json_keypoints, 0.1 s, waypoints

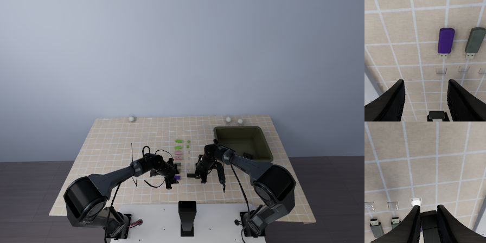R 202 -68 75, -14 26 -96, -99 0 15, 19. L 187 44 84, -2 -39 -92, 100 -4 0, 41. Camera -70 9 866, 62 0 -78, -1 -100 -1
{"right": {"points": [219.3, -98.9, 189.4, 221.5, -67.7, 71.9, 183.1, -67.9, 77.6]}, "left": {"points": [189.3, 90.9, 194.6, 217.8, 42.5, 84.2, 156.5, 44.9, 84.3]}}

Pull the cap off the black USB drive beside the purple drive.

{"right": {"points": [206.8, -60.0, 164.8, 198.8, -24.7, 50.0, 179.0, -25.1, 53.0]}, "left": {"points": [190.2, 90.5, 195.5, 218.9, 43.1, 84.6, 156.6, 45.3, 85.0]}}
